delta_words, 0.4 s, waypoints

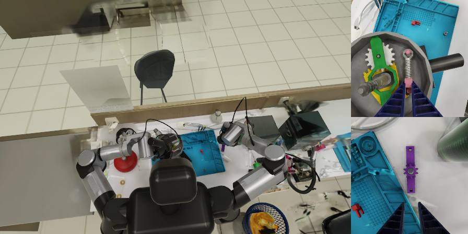R 297 1216 500, 6 97 25, 97 0 -26, 23. L -48 1110 417, 45 86 24, 45 1 -89, 12. Camera 1323, -2 86 51, 100 2 0

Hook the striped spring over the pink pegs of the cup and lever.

R right 0 tipaway 0 open 1 L right 4 down 2 away 6 cw 4 tipleft 1 close 12
